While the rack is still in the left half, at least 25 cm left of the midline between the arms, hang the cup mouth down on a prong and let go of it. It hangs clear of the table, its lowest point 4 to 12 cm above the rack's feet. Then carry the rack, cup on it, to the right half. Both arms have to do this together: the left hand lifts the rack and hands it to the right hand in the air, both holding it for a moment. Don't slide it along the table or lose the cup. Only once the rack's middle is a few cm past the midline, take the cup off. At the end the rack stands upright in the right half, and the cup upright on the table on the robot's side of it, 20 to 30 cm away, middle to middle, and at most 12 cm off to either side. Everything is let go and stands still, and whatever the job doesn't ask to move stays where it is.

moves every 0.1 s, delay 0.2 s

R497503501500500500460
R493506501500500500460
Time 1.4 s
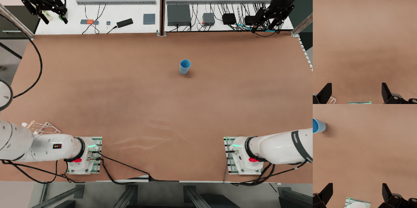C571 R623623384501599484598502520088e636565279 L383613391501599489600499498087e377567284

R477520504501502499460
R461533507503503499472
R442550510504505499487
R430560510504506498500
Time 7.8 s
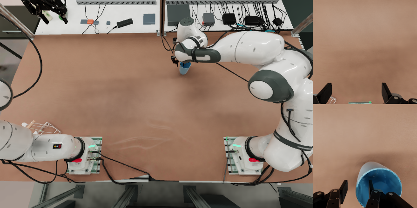C571 R541709399507600500600493499042e602595310 L383613391501599489600499498087e377567284

R500502500500500500460
R500502501500500500460 L501500500
R500502501500500500460 L512506496500500493500
R500502501500500500476 L524511493501499487500
R500499501500500500491 L548522486501498474500
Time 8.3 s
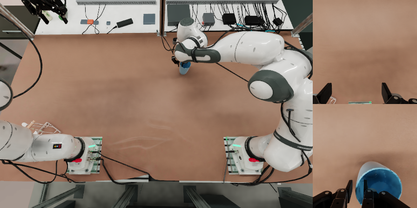C571 R541709399507600500600493499009e602595310 L383613391502599489600498498087e377567284

R500497501500500500493 L564529478502498465500
R500482501500500501493 L574534469503497458500
R499467501500500501493 L578537463503497455500
R495449497500500508493 L580538459504496454500
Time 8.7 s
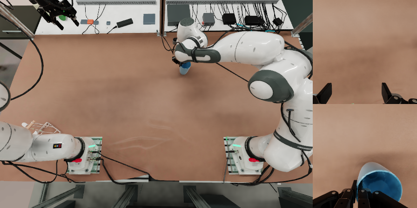C571 R541709399507600500600493499007e603594309 L401621390533594489594467499087e377566280

R491436492499500514493 L581539458504495453500
R478429478498500528493 L582539459504494453500
R467427466497498540493 L581539460504494454500
R454428453498498549493 L582538462504494455500
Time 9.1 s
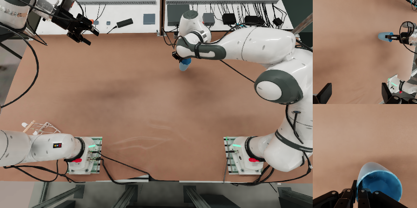C571 R538693400497600503600503497007e607588305 L428633381575566491566425501087e377563272

R448429445499498552493 L583537465503494456500
R445433441501498550493 L574533471503495461500
R460452454502498535493 L548523484502496474500
R460455458502499533493 L541519490501497476500
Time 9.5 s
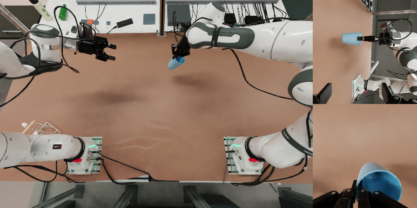C571 R520672387446584500584554496007e617576296 L453644369597524496524403501087e379564273

R469465471502500525493 L524505498501498484500
R463457472502500531493 L519501500502498487500
R472463482502500526493 L512499501502499492500
R465453477503500533493 L512497500502499492500
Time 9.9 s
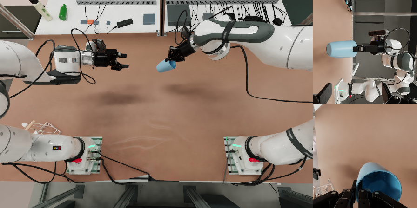C571 R509662374425566500566575496007e621570288 L462651366600507497507400501087e380566280

R473459484503500527493 L509495500501499494500
R474454484503499533493 L508496500501499495500
R476449486503499539493 L506496501501499497500
R483454492503500538493 L505496501501499497500
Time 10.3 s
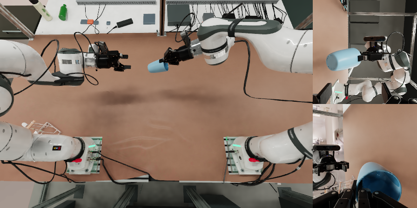C571 R500654368410544501544590497007e623569286 L464651366600502498503400501087e380567282

R491463500503501533493 L505495501501499497500
R495473507503501522493 L509495501501499497500
R494478509503501515493 L512497500
R493480511503502511493 L525499499
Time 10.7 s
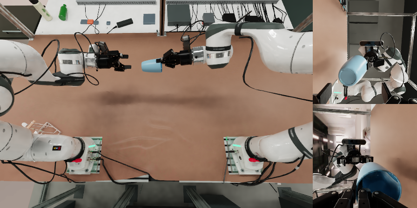C571 R498647363401516500516599497007e624569287 L465650366600501498501400501087e381567283

R492479510503502509493 L536500500
R492480510503502508493 L545502501
R493480510502502508493 L549503503
R494483510502502507493 L540503505
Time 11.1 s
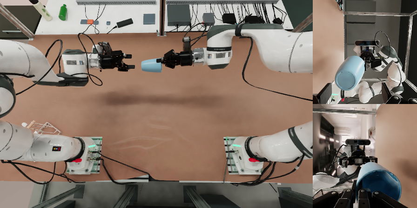C571 R497646363401512500512599498007e624570288 L473649365600499498499400501087e382567283

R496489509501501505493 L530503506
R497496507 L516503508
R498500504 L507502509
R498502501 L502502508
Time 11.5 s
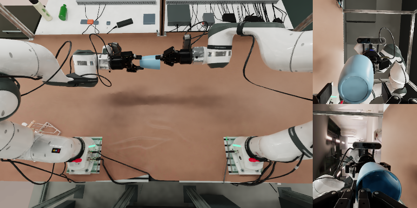C571 R497641365400507502507600499007e625570289 L483650364600499497499400501087e385568284

R499501499 L501502508
R499500498 L501501507
R500499498 L501501507
L501501506
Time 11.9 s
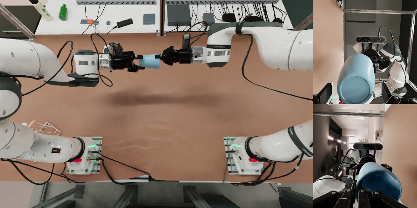C571 R496642366400506502506600499007e625571291 L484650364600499497499400501087e385568285

L501501504
L501501502
hold
hold
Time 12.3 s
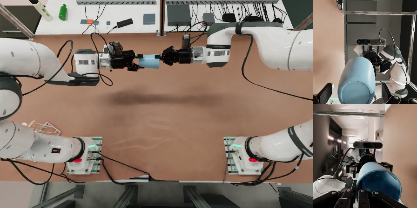C571 R496642366400506502506600499007e625571291 L484650366600500498500400500088e385568285

hold
hold
hold
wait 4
R501501499
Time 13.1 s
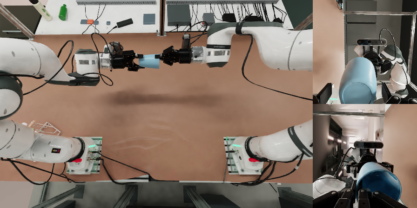C571 R496641366400506502506600499007e625571290 L484650366600500498500400500088e385568286

R501502499
R501502499
R501502499
hold
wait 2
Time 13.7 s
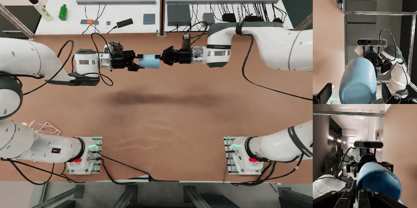C571 R496641366400506501506600499007e625570290 L484650366600500498500400500088e385568286

hold
L497499500500500500460
L495498501500500500460
L493498501500500500460
L492497501500500500460
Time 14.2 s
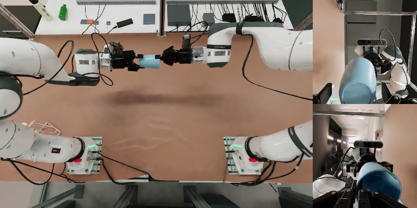C571 R496641366400506502506600499007e625570290 L484650366600500498500400500070e385568286

L492498500500500500460
L492498500500500500460
L492498500500500500460
L492498500
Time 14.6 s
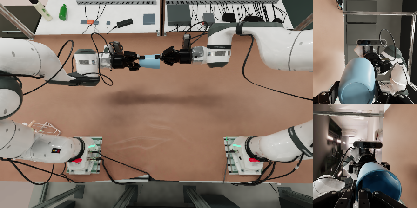C571 R496642366400506502506600499007e625570290 L484650366600500499500400500065e385568286

L492498500
L492498500
L492498500
L493498500
L493498500
L493498500
L494498499
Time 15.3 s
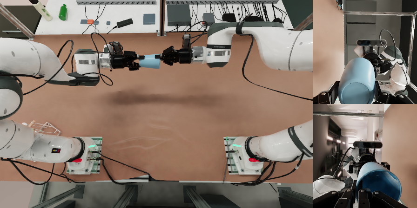C571 R496641366400507502506600499007e625570290 L484650366600499499499400500065e385568286

R501500499500500500530 L494498499
R502500499500500500530 L494498499
R511500499500500500530 L489498499
R519500499501500500517 L488498495
R536499499501500500505 L479499490
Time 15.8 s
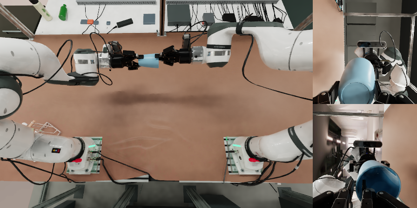C571 R496641366400507502507600499031e625570289 L481650368600499501499400500065e384568286

R549497499 L469499488500503501490
R556497498 L451499486499502503490
R557498496 L437499485498501504490
R546500493 L422498482495498508490
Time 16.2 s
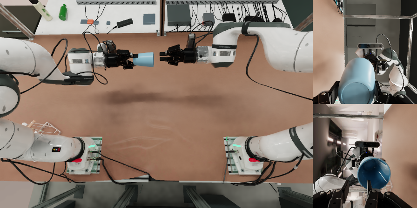C571 R506640367400505504505600499036e627568285 L471650369600500501500400500065e382567284

R534502491501497498500 L413497480492496512490
R519503490501496498500 L408496477489493516490
R510504491500496499500 L407494474488492518490
R505504492500496499500 L407494471487491519490
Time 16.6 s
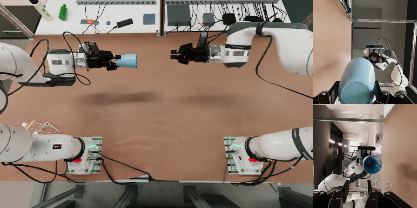C571 R517639367400505505505600499036e629565280 L443652368599510505510401505065e377565275

R504505494500496499500 L408495471487491520490
R504505495501496499500 L409498471487490521490
R504505495501496499500 L409499471487490521490
R504504497 L410500471488490521490
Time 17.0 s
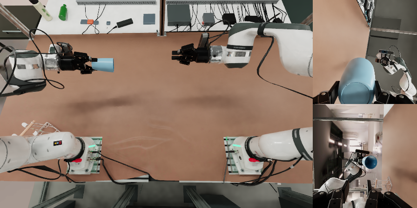C571 R517639366400506504506600499036e629565279 L411651360595530512527406519065e374562259

R503503499 L410501470488490520490
L411500468488490520490
L410498467487490520490
R497501500 L411496465487490520490
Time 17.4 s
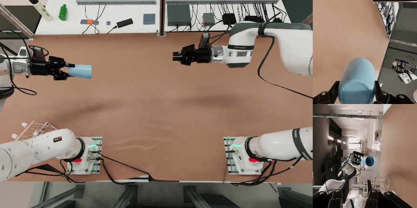C571 R519640365400506502506600500036e630565279 L381652351585550518543416533065e375562248

R497501500 L411495463487491520490
R498501501 L412495459487491520490
R499501502 L413495456487491519490
R499501503 L416494451487491519490
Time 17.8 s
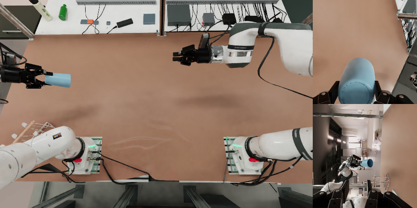C571 R519640365400506501506600500036e630565279 L352653338570569520554431548065e377562242

R499501502 L418494447487491519490
R499500502 L422494441486491520490
R499499502 L426494437487490520490
R499499502 L432493431487490520490
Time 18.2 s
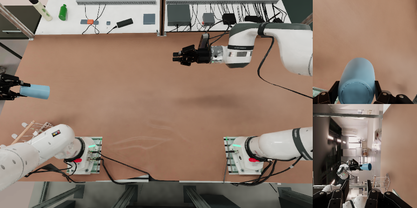C571 R519640365400506501506600499036e630565279 L325653320553583517560449562065e379563240

R499499502 L437493427488490521490
R499499502 L446494421488490522490
L454495417488490522490
L469499413489490522490
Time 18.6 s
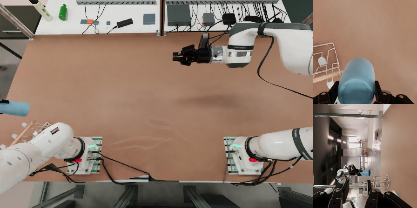C571 R519640365400506501506600499036e630565279 L304653295535593509561470574065e384564236

L481504410490491522490
L496509412492492519490
L507513415494494517490
L514514430497497513490
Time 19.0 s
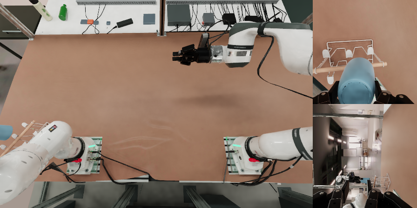C571 R519640365400506501506600499036e630565280 L295654264517599499556491582065e396567230

L516513443499500510490
L512509465500502507490
L506505480500503506490
L499501493499504505490
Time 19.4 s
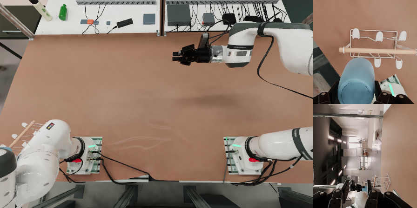C571 R519640365400506501506600499036e630565280 L301659242510599498551496586065e409574225

L495499500499505504490
L492497503498505504490
L492497503498504503490
L492496503498504503490
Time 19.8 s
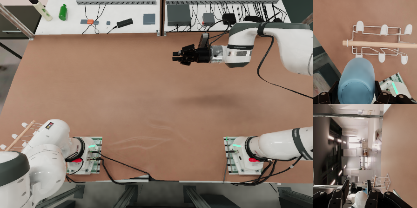C571 R519640365400506501506600499036e630565280 L303660240509600499551496586065e414577224

L492496503498504503490
L493496503499503503490
L495497504499503502490
L497498503
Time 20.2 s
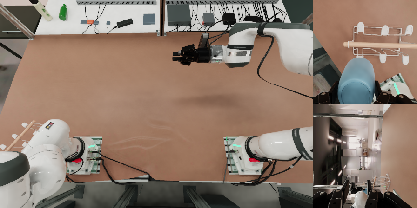C571 R519640365400506501506600499036e630565280 L302660240507600498553498585065e414577224

L499498502
hold
hold
hold
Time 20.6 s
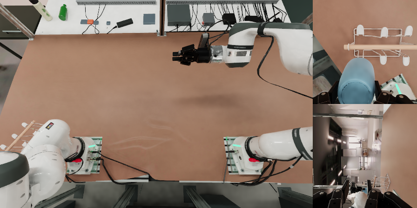C571 R519640365400506501506600499036e630565280 L301659241506600497555499584065e414577223

hold
hold
hold
hold
hold
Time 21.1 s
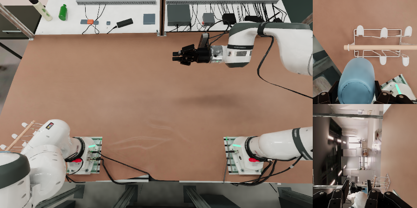C571 R519640365400506501506600499036e630565280 L301659241506600497555499584065e414577223

L500503500
L500506500500498500490
L500519501
L499532501
L499549502
L499560502
L500565502
L499566501
